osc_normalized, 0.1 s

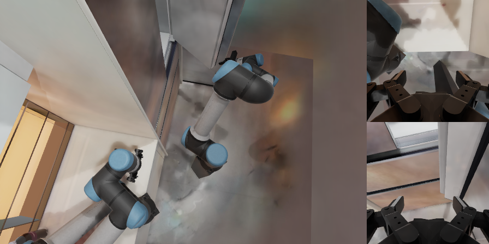R 467 -663 845, 59 51 -63, 56 -82 -13, 85. L 172 104 1100, 0 0 -100, 68 -73 0, 85. Camera -15 -25 2083, 24 -17 -96, -58 -81 0

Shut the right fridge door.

[0.069, -0.158, 0.001, 0.043, -0.037, -0.031, -1.00, 0.000, 0.000, 0.000, 0.000, 0.000, 0.000, -1.00]
